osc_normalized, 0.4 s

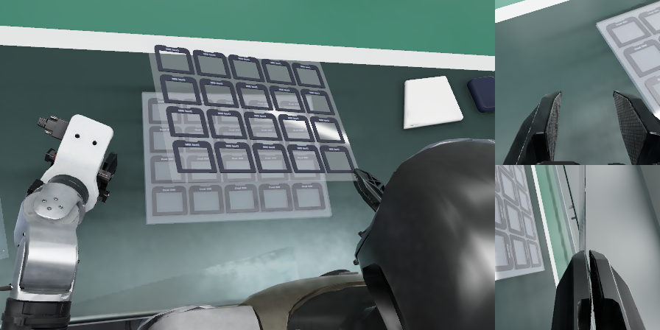R 217 -132 105, 79 62 4, 13 -22 97, 2. L 280 222 62, 76 -26 -59, -38 -92 -7, 40. Camera -4 201 706, 36 -26 -90, -10 -97 24

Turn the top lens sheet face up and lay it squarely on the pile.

[0.065, 0.015, 0.081, 0.256, 0.101, 0.064, 1.00, 0.002, -0.022, 0.037, 0.122, -0.205, 0.005, 0.02]
